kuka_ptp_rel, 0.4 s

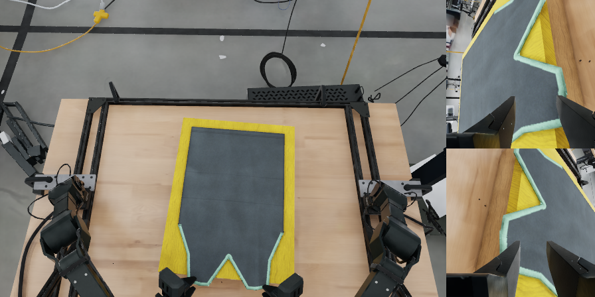R joints 55 132 111 -79 58 39, -259 -101 151, 56 64 -53, 65 5 76, 20. L joints -52 133 111 -77 -59 -32, -246 85 145, 59 -63 -51, -59 9 -80, 33. Camera -286 8 1040, 42 1 -91, 2 -100 0

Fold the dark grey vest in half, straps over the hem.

R: PTP_REL {A1 0.57, A2 0.20, A3 1.56, A4 -1.93, A5 -0.13, A6 0.83}
R: GRIP(19.6)
L: PTP_REL {A1 -0.57, A2 0.34, A3 1.67, A4 -2.24, A5 0.13, A6 -1.10}
L: GRIP(34.1)
